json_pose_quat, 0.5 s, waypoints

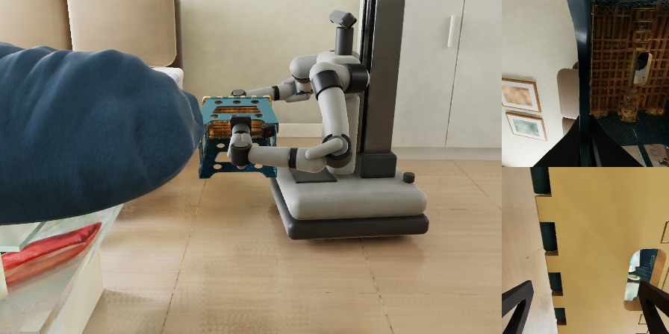R 336 -171 313, 9 95 -29, 4 29 96, 89. L 342 58 419, -9 -97 24, -3 -23 -97, 5. Camera 488 1797 878, -10 -93 -34, -99 10 0
{"right": {"position": [0.336, -0.171, 0.313], "rotation": [0.023, 0.045, 0.803, 0.594], "gripper": 0.089}, "left": {"position": [0.342, 0.058, 0.419], "rotation": [0.038, -0.025, -0.618, 0.785], "gripper": 0.005}}

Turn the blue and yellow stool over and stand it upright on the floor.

{"right": {"position": [0.340, -0.138, 0.302], "rotation": [0.028, 0.044, 0.803, 0.594], "gripper": 0.075}, "left": {"rotation": [0.037, -0.024, -0.618, 0.785], "gripper": 0.000}}
